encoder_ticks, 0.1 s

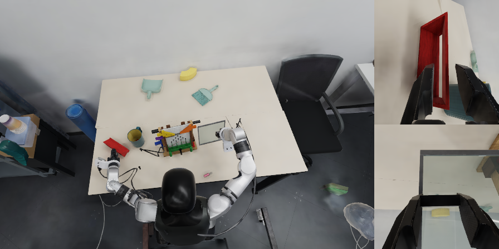R joints -103 -66 73 31 -73 -71 11, 385 -206 149, 49 10 -87, -21 98 -1, 40. L joints -32 23 65 9 -69 57 23, 334 393 66, 88 26 -40, 47 -32 83, 25. Camera -85 -32 1110, 48 0 -88, -3 -100 -2
875,1293,2878,2401,1220,1245,2172,40,1688,2313,2785,2147,1261,2691,2314,25

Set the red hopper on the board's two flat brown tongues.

873,1295,2874,2398,1235,1246,2188,0,1689,2316,2784,2147,1261,2692,2311,26
